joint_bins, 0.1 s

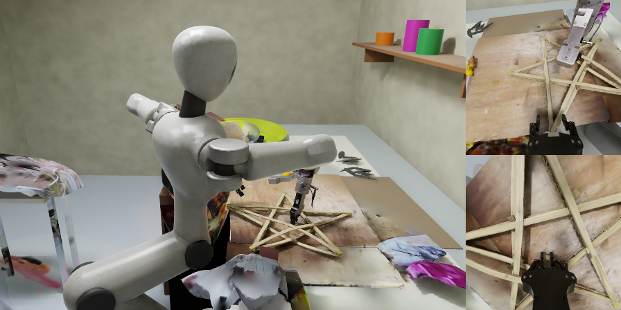R joints 88 3 -123 -54 38 16 61, 446 5 32, -13 10 -99, 90 43 -7, 16. L joints -60 87 89 -133 -83 35 18, 320 220 110, 43 -31 -85, -57 -82 1, 59. Camera -434 -1036 818, 46 82 -35, 87 -49 0

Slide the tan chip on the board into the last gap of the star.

128 130 127 130 127 124 129 33 128 128 128 128 128 128 128 222
